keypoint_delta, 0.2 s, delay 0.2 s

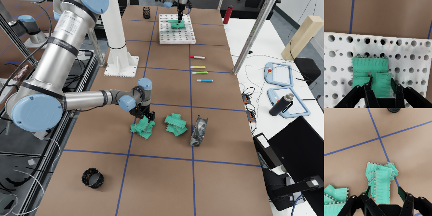R -110 928 561, -10 99 -9, -91 -5 42, 87. L 192 899 1759, -10 99 -7, 4 -7 -100, 60. Camera 1004, 1 82 58, 100 -1 0

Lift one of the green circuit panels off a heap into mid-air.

R497499495503501498495500503 L500500500499502534502498467
